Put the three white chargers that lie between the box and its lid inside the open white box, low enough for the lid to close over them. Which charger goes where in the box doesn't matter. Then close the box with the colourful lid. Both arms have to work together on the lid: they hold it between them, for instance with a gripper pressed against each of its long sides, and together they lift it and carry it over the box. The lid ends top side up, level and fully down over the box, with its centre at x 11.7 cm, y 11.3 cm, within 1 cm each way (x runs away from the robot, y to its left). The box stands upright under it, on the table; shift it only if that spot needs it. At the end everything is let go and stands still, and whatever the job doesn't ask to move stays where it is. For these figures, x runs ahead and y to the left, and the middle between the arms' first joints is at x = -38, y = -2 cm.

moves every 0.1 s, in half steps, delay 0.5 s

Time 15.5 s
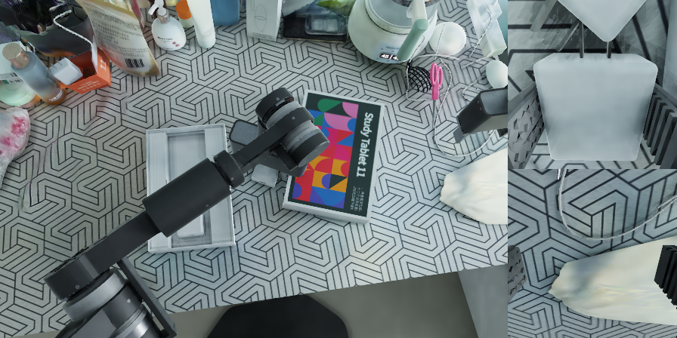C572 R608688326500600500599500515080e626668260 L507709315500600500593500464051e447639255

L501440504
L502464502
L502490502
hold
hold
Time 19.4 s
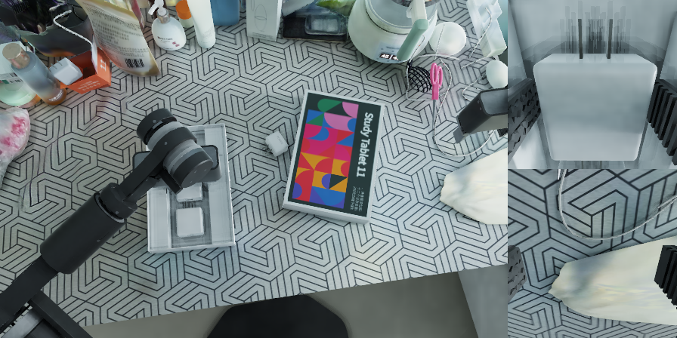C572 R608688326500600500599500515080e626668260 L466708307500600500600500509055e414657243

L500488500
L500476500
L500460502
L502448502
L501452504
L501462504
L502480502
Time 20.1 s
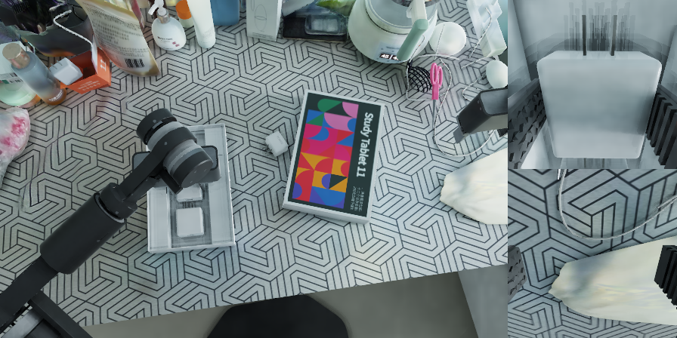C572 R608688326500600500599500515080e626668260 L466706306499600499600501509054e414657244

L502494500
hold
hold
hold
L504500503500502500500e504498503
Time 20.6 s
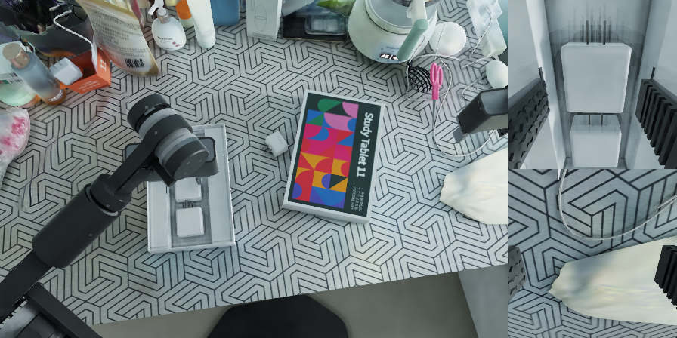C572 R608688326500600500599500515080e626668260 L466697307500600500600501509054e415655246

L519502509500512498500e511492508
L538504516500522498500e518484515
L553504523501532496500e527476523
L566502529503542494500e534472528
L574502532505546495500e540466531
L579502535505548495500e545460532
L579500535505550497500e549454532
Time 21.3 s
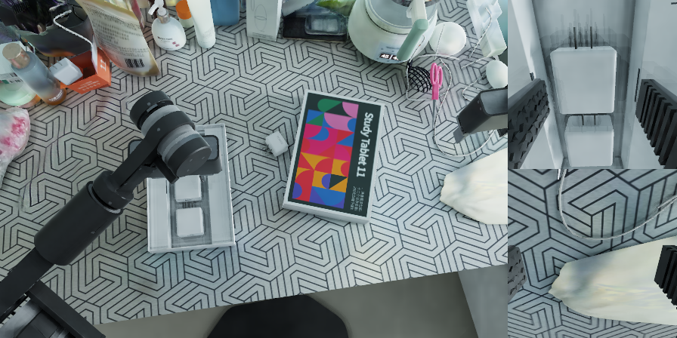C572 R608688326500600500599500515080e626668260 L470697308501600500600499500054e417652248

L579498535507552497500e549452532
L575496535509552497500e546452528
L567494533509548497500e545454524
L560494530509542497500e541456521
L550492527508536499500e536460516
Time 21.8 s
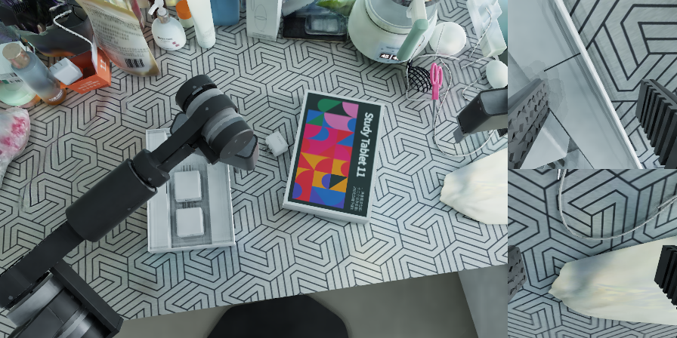C572 R608688326500600500599500515080e626668260 L489699317507600501590494456054e427644255

L539492523508530501500e532466513
L530494517506522499500e523476508
L516496511504512501500e513486504
L506498503e506494503
hold
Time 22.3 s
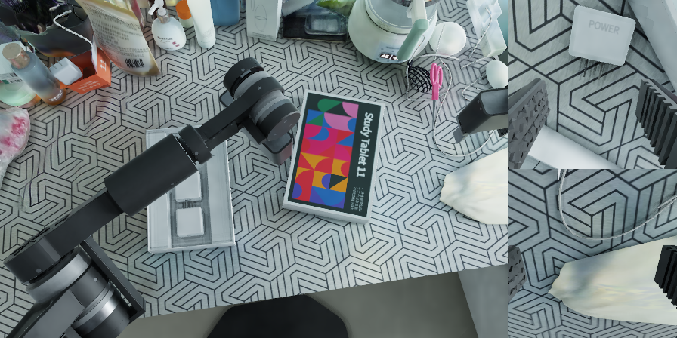C572 R608688326500600500599500515080e626668260 L508699327511599506559498419054e438632261

hold
hold
hold
L500506502500502500500
L500514502500506500500
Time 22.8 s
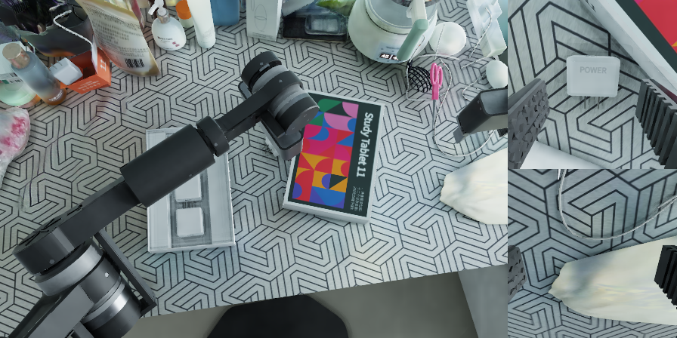C572 R608688326500600500599500515080e626668260 L511698328512599507552500415054e442628262

L500518500
L500518500e514522486
L500516500e515524484
L507518493
L503516496
L500512498
L500512498
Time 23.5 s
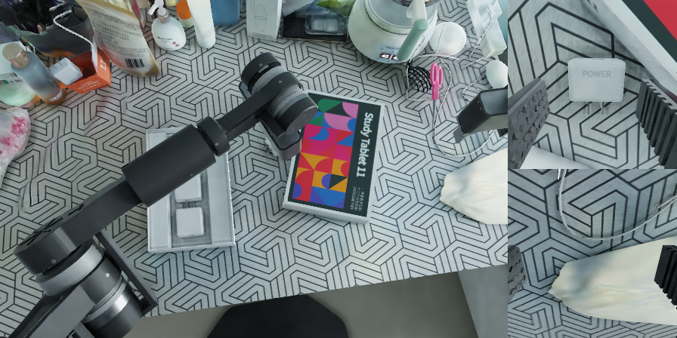C572 R608688326500600500599500515080e626668260 L510700330511599508550501413054e443629262

L500512498
L500510498
L500510500e508510491
L500512500e507510493
L505512497
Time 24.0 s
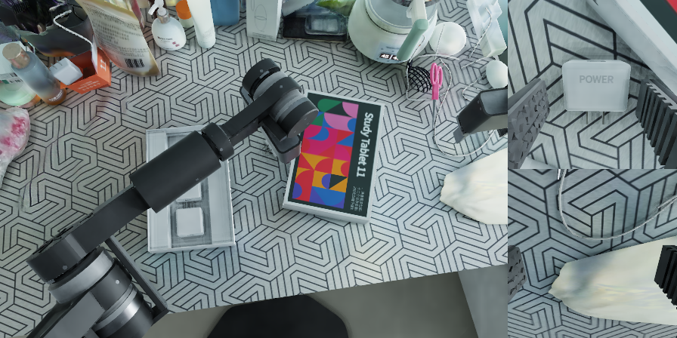C572 R608688326500600500599500515080e626668260 L511704329512599507550500414054e445632260

L500512498
L500512500
L500510500
L500506500
L500504498500500500460
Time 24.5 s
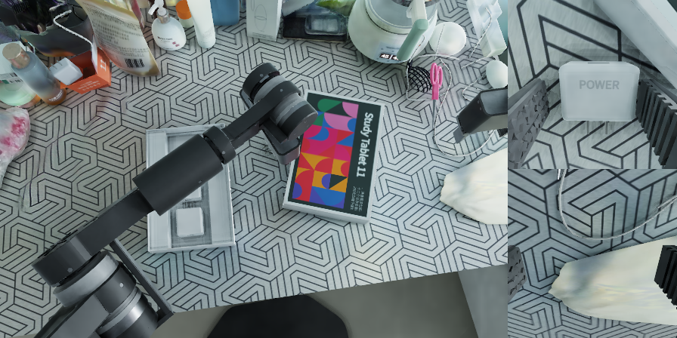C572 R608688326500600500599500515080e626668260 L511707330512599507550500414054e446633259

L500502500500500500460
L500500500500500500460
L500498500500500500460
L498500500500500500460
L500490500
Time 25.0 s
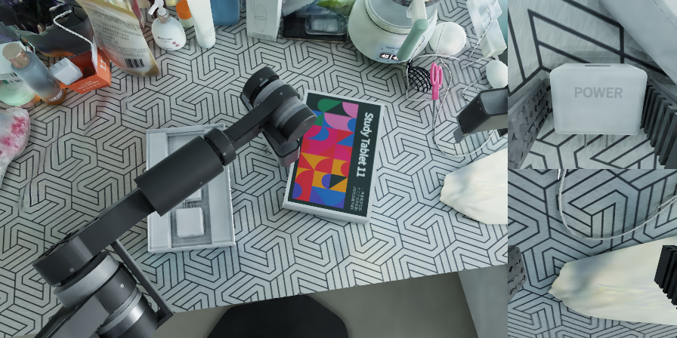C572 R608688326500600500599500515080e626668260 L511709329512599507550500413042e446633259

L500476500
L500464500
L500456502
L500452502e500496502
L502452502e500496502
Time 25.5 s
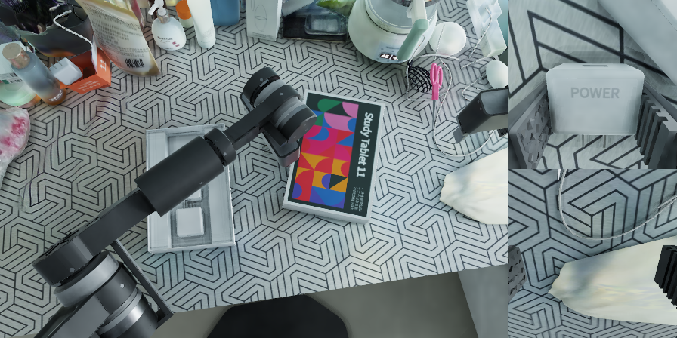C572 R608688326500600500599500515080e626668260 L511709329512599507550500413042e446632259

L502474500
L500492502
hold
hold
L498500500500496500490e498506498
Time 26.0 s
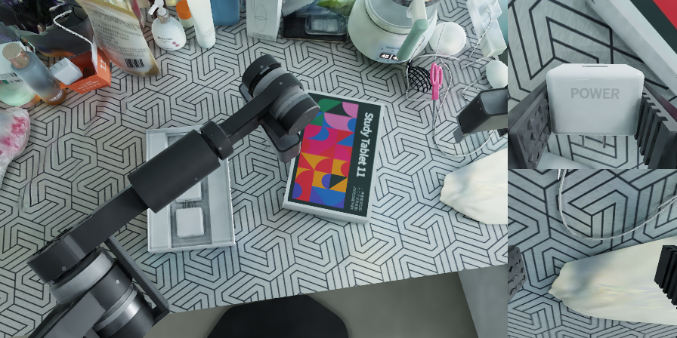C572 R608688326500600500599500515080e626668260 L510698329511599506550500413042e445631260

L488496502500484498490e495518491
L471494503500470498490e490532484
L453496504498456498490e488544476
L434498507499444496490e487554467
L414500506501434496490e486560461
L396502501498428498490e487562455
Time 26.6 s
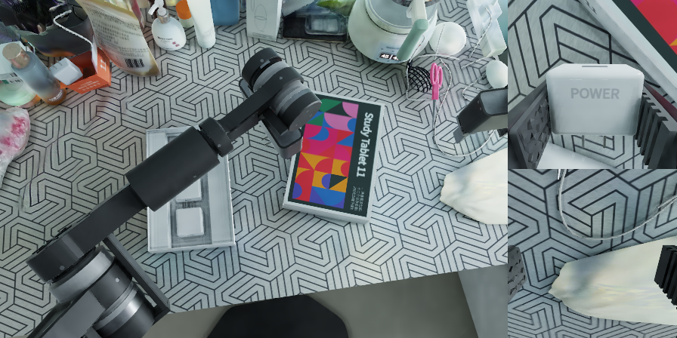C572 R608688326500600500599500515080e626668260 L510696329512599508554500416042e444633259

L386508493498426500490e489556456
L385512487498428500490e489554456
L392514480498438500490e490546460
L414512480498452500490e493534466
L448510485498470500490e495520479
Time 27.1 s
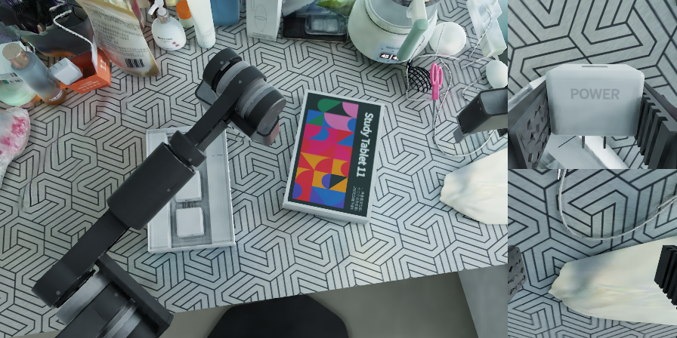C572 R608688326500600500599500515080e626668260 L490694331507599514591500458042e441645252

L481504493500488500490e497508491
L494500497
L496500499
L498502500
hold
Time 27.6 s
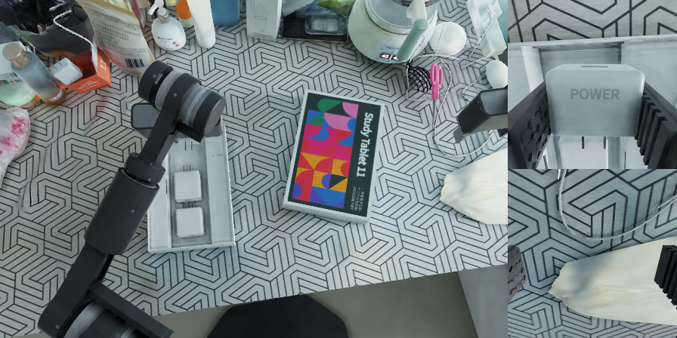C572 R608688326500600500599500515080e626668260 L465696328499599514600500507042e439655243

hold
L498506500
L500512500
L500518500e464500508
L498520500e451500512
L488524498
L494520501
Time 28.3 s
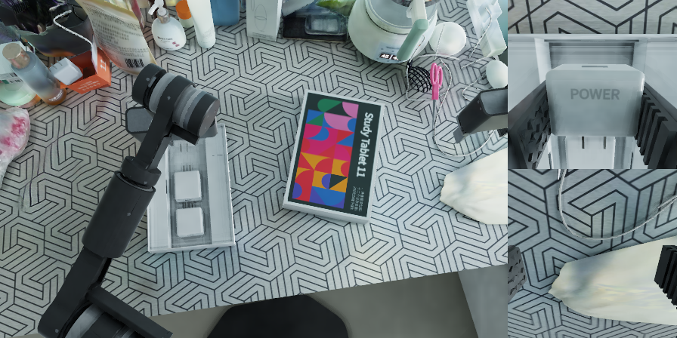C572 R608688326500600500599500515080e626668260 L465697327499599515600500509042e437656242

L500522500e468498507
L500522500e460494512
L488522500
L494520501
L498518500
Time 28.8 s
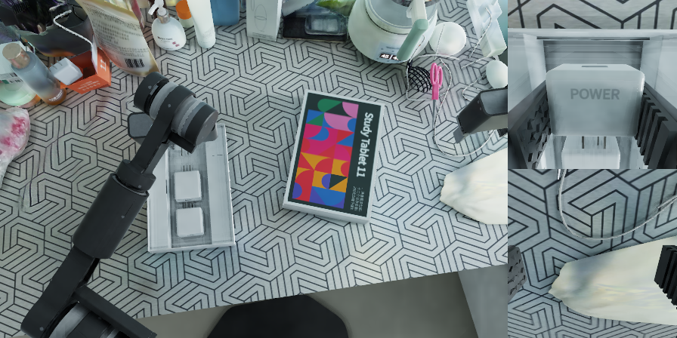C572 R608688326500600500599500515080e626668260 L464701328499599515600500509042e432657243

L500512500e472492512
L500508500e467488515
L489506502
L496502501500500502514
L500500500500500500505
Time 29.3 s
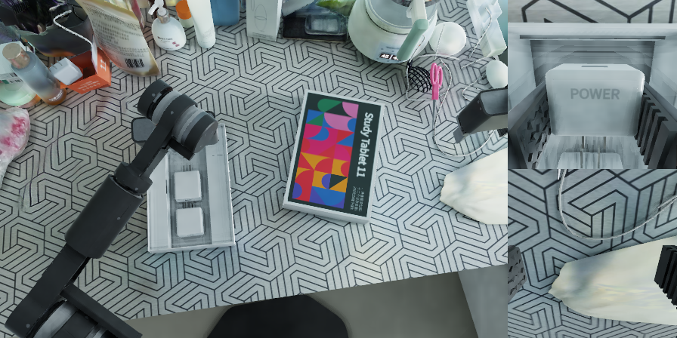C572 R608688326500600500599500515080e626668260 L465707327499599514600499509042e426656244

hold
L500500500500500500495
hold
hold
hold
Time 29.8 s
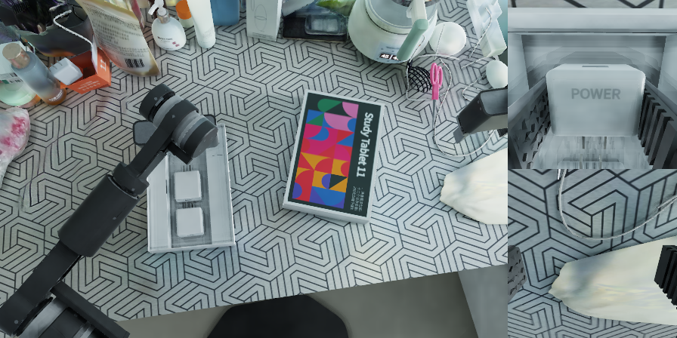C572 R608688326500600500599500515080e626668260 L464709327499599514600500509049e423656245

L500490500
L500478500
L500460500e479480519
L500446502e475472526
L495432505502500502534
L499424504502500500534
L501454504500502498517
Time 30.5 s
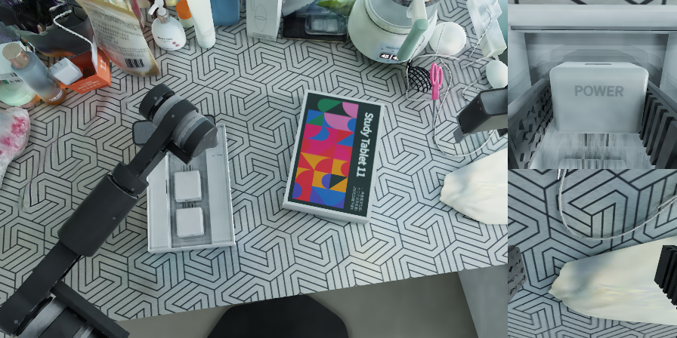C572 R608688326500600500599500515080e626668260 L464707327498599514600501509047e423654246

L501486504e492490509
hold
hold
hold
hold
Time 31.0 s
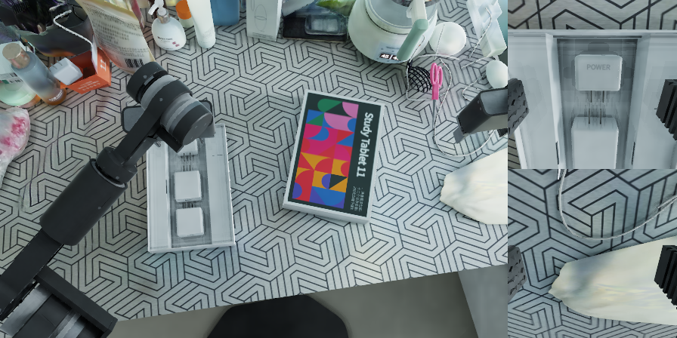C572 R608688326500600500599500515080e626668260 L464691327499599514600500509080e420650250

L504502501500498500500e502500500
L514504502498492498500e506496503
L528508503497484493500e509490508
L542510503496478489500e514486510
L552512504492474487500e520482513
L562512506490468486500e526478516
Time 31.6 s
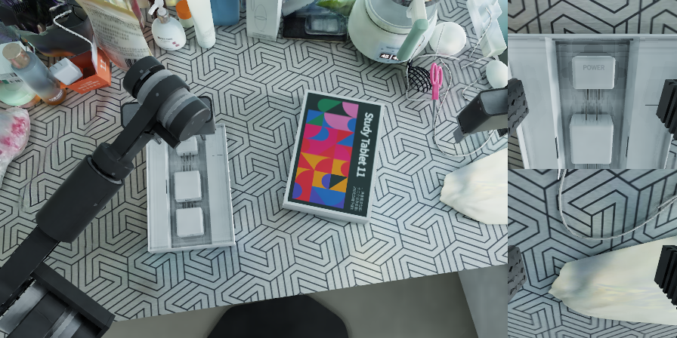C572 R608688326500600500599500515080e626668260 L465692327499599513599499511080e420648252

L568512505490462486500e529474519
L575512502488460484500e530474517
L575510500485456483500e532470517
L573508500482454485500e533468520
L573506500482454487500e534466518
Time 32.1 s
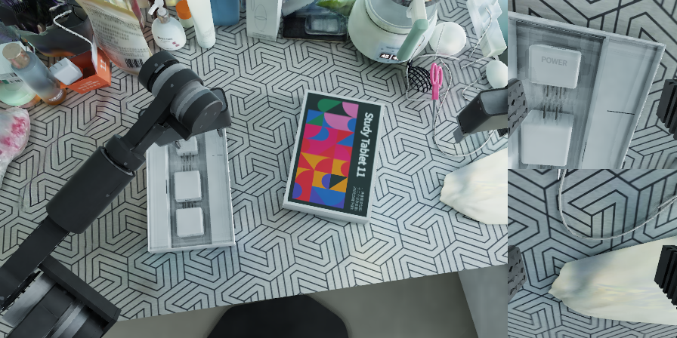C572 R608688326500600500599500515080e626668260 L478696328508599507592490538080e425644255

L569504497482454487500e532468515
L565504499482454489500e530470513
L559502500481456491500e530468513
L551498498483460491500e527472510
L542498501485466493500e521476508
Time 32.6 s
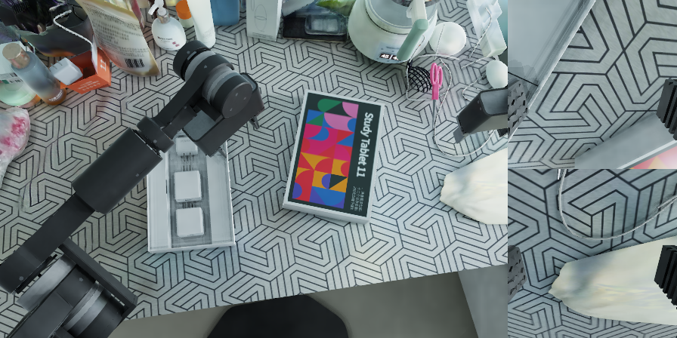C572 R608688326500600500599500515080e626668260 L499699327522598498564487576080e433637259

L535500500488472496500e519478507
L524498500492478497500e513486504
L512500500494490499500e510492504
L504500501e506492501
hold
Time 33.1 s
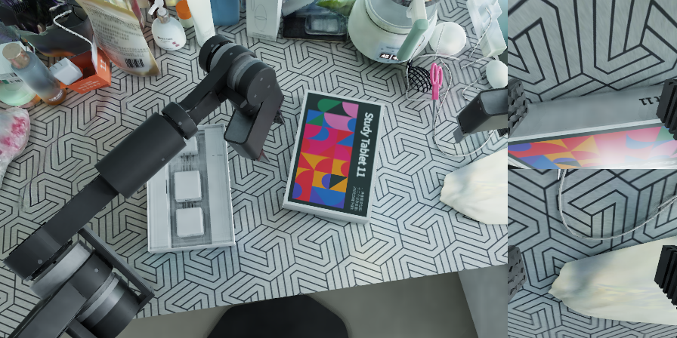C572 R608688326500600500599500515080e626668260 L512700327531595493531497595080e439630262

hold
hold
hold
R498500500500502500500e498500500
R494502501500508500500e492502499
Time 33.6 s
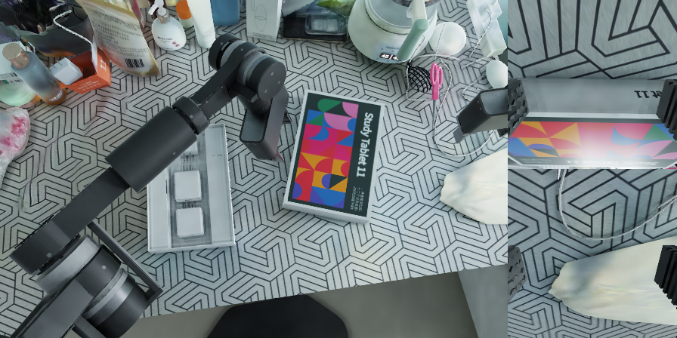C572 R608688326500600500599500515080e626668260 L515700327532594492521501598080e442627263

R486504502502516502500e483504495
R478508500501522504500e473508492
R472510499501530504500e463508488
R465510500501536504500e456510487
R460512497501540506500e450510484
R454512496503544509500e446510481
R452512494501548508500e441508478
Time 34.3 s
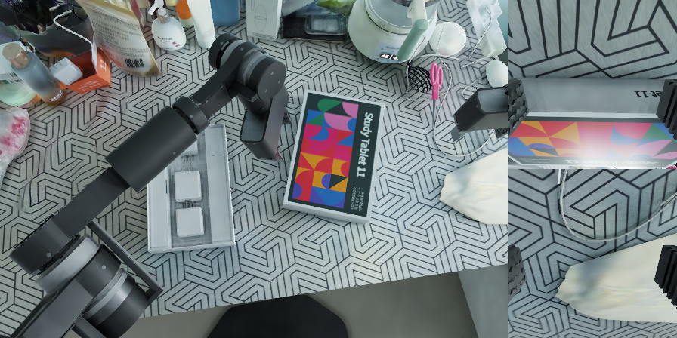C572 R606689326500600501600500503080e623668259 L515700327532594492521501598080e442627263

R453514492499552508500e437506477
R448514494498556510500e435504477
R449512492496556510500e431500475
R451512488496556510500e431498475
R450510486496558510500e432496471
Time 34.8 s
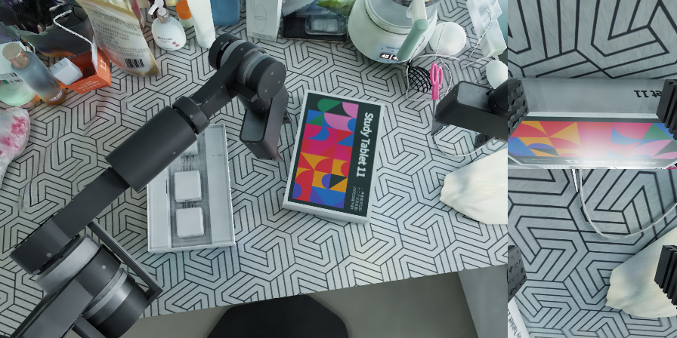C572 R597692326496600504592505462080e610670255 L515700327532594492521501598080e442627263

R452512484495556507500e434492473
R454510484493554507500e435490473
R456508483492554509500e437488475
R461508481492550509500e441486474
R465508480493546507500e447486475
